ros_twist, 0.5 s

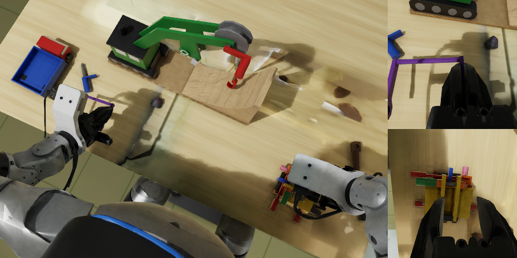R 225 -194 117, 6 34 -94, 99 5 9, 38. L 189 243 69, 79 -9 -60, 6 -97 22, 4. Camera 107 -5 712, 19 9 -98, 43 -90 0

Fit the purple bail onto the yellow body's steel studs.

right_twist: {linear: {x: 0.007, y: 0.092, z: 0.005}, angular: {x: 0.39, y: -0.18, z: 0.24}}
right_gripper: {position: 0.038}
left_twist: {linear: {x: 0.009, y: -0.091, z: 0.047}, angular: {x: -0.37, y: -0.04, z: -0.31}}
left_gripper: {position: 0.000}
